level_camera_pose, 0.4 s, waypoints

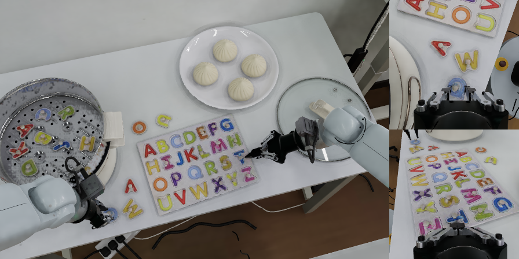R 153 1057 399, -72 70 -1, -2 -1 100, 0. L -233 1045 229, 18 98 12, 60 -1 -80, 25. Camera 1071, 0 91 42, 100 0 0
R538764350428570499498499600000 L442761307518598512560499420025

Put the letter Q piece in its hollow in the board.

R539765349429570499498500600000 L441764309517598512560500420025
